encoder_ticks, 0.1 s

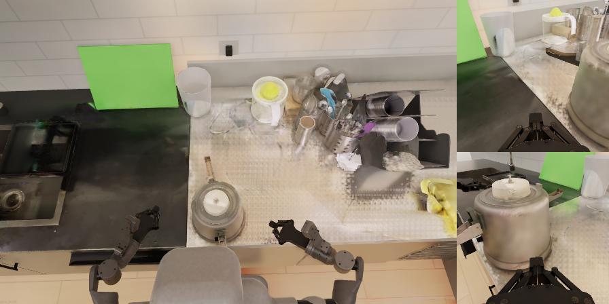R joints -37 19 25 -115 20 -1 67, 297 -190 143, 56 81 -15, 82 -57 0, 0. L joints 40 16 -16 -126 -17 9 -32, 371 212 132, 86 -47 -20, -48 -88 -1, 0. Camera 4 -46 1222, 47 0 -88, -3 -100 -1
1632,2260,2328,741,2277,2039,2814,0,2500,2232,1865,618,1858,2147,1683,0

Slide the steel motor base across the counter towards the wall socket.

1608,2298,2261,758,2284,1978,2787,0,2509,2222,1902,642,1882,2104,1683,0
